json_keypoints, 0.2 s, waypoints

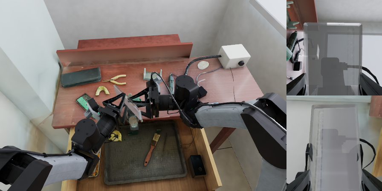R 355 42 193, 10 99 -6, 3 -7 -100, 58. L 372 76 191, 81 -59 2, 1 5 100, 58. Camera -2 50 727, 59 -7 -81, -12 -99 0
{"right": {"points": [343.2, -76.8, 200.3, 353.8, 45.0, 231.6, 356.0, 39.7, 153.6]}, "left": {"points": [274.8, 146.6, 188.3, 372.3, 78.2, 230.1, 371.7, 74.3, 151.7]}}

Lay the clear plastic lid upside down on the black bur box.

{"right": {"points": [343.6, -76.8, 200.4, 353.8, 44.7, 226.1, 355.8, 40.1, 159.2]}, "left": {"points": [274.7, 146.7, 187.9, 372.0, 77.8, 224.7, 371.7, 74.7, 157.0]}}
